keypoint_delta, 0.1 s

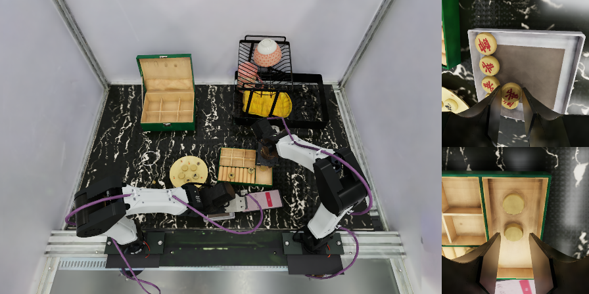R 159 917 456, 2 94 35, 100 1 -8, 37. L -38 927 306, 35 87 34, 10 33 -94, 25. Camera 950, -1 86 51, 100 1 0

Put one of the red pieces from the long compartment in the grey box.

R498509502501503496501502496 L503500503505495509507502489
